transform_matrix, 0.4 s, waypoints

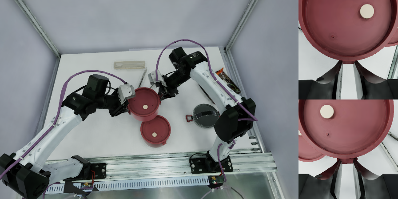R 286 -71 202, -19 71 -68, 97 26 0, 21. L 240 86 197, 22 -72 -66, -96 -28 -1, 21. Camera -86 -7 876, 47 -2 -88, -5 -100 -1
right matrix: -0.179 0.965 -0.191 0.286 0.654 0.262 0.709 -0.071 0.735 0.002 -0.678 0.202; gripper: 0.021
left matrix: 0.177 -0.959 0.220 0.240 -0.636 -0.282 -0.718 0.086 0.751 -0.013 -0.660 0.197; gripper: 0.021

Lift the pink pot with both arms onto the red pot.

right matrix: -0.160 0.964 -0.212 0.279 0.630 0.265 0.730 -0.074 0.760 -0.016 -0.650 0.195; gripper: 0.000
left matrix: 0.182 -0.962 0.201 0.238 -0.634 -0.272 -0.724 0.080 0.752 0.004 -0.659 0.189; gripper: 0.000
